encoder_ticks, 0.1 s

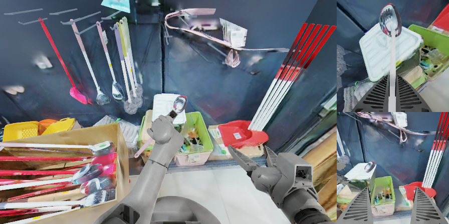R joints -128 4 8 -163 4 -17 5, 341 -270 390, 93 -3 -37, -3 -100 1, 119. L joints 45 -14 26 -99 68 63 -36, 613 55 217, 69 1 -72, -47 -75 -46, 15. Base. Camera 54 26 825, 75 0 -66, 0 -100 0
596,2098,2138,190,2094,1850,2106,119,2562,1891,2343,925,2824,2770,1639,15,0,0,2048

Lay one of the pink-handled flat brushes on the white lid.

596,2098,2138,190,2094,1850,2106,119,2563,1891,2339,922,2824,2769,1639,44,0,0,2048
